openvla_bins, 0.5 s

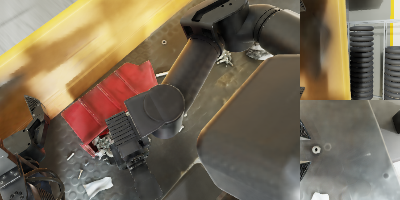R -49 174 736, -1 39 92, -90 40 -18, 33. L -318 15 558, -52 -63 57, 84 -51 20, 103. Camera 789, 0 -40 -92

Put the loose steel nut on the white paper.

131 135 132 129 120 105 69 128 128 128 128 128 128 255
